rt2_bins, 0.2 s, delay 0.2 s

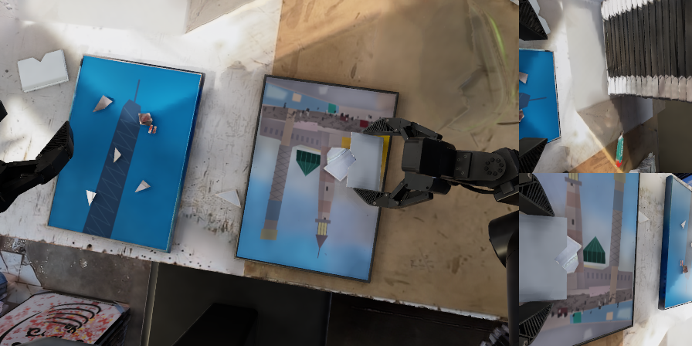R 274 -257 42, 3 72 -69, 100 -2 2, 94. L 267 216 228, 80 -14 -58, -16 -99 2, 103. Camera 188 -178 850, 5 11 -99, 14 -98 -10

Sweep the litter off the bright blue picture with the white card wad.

0 127 130 125 132 125 114 122 127 125 126 130 124 121 0
